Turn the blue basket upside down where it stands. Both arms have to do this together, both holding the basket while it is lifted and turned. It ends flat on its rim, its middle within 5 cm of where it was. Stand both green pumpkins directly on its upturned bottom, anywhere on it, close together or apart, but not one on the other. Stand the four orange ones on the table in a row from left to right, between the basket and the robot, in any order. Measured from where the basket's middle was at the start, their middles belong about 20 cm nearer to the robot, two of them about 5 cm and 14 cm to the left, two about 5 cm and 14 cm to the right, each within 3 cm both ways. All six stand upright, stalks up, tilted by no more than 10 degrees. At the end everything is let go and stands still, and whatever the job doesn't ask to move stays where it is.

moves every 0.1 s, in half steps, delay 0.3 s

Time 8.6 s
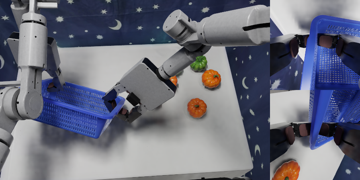C566 R476731321437574478430458558003e572579313 L407743347493594467598501482004e424658306

R510518539489500503500e523558533 L510520533509500499500
R512516546489500503500e525564533 L510518541513500498500
R514516553488500504500 L513516544514500496500
R514518555488500504500 L513518544515502494500e515500494
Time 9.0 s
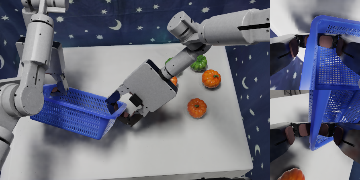C566 R477736323435570470431463563003e575592321 L408749349492594467598502482004e425655306

R513516551491500503500 L511514544514502496500e517498493
R512514546491500503500 L517514537512500496500
R510510533493500502500 L510510527508500496500
R507510523e488542498 L505506516505500497500
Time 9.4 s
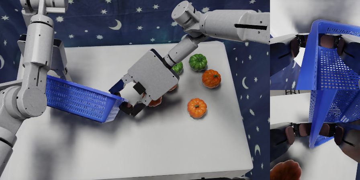C566 R479738333433565464432467566003e578605326 L410752359494597478598502483004e427656306

R503506511e487522496 L501502509
R503506503
hold
R502500501499500502505
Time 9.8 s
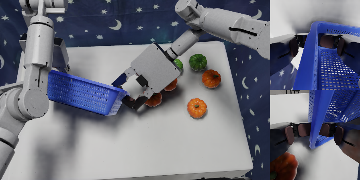C566 R481739339432563462433468567003e578614327 L411753363496598482599501483004e428656305

R502500501499500502505
hold
hold
hold
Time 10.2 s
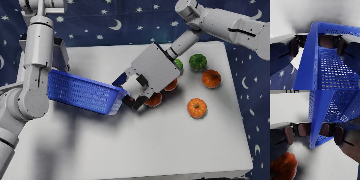C566 R481740339432563462433468567004e577615327 L411753364495598482599502483004e428656305

hold
hold
L501486496500502500505
L498472493500500500505
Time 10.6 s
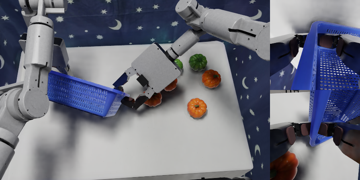C566 R481740339432563462433468567004e578615327 L411753364495598482599502483004e428656305

L498468493
L497470495
L499484497
L500496500
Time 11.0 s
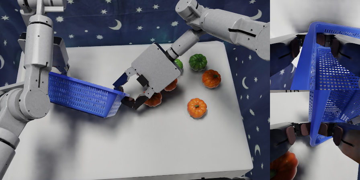C566 R481740339432563462433467567004e578615327 L411750362496598482598500482009e429656305

hold
hold
hold
hold
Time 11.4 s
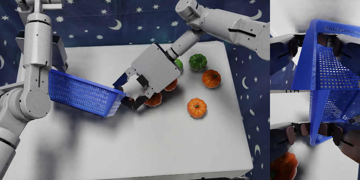C566 R481740339432562462433467567004e578615327 L411748362496598482599501484005e429656305

hold
hold
hold
hold
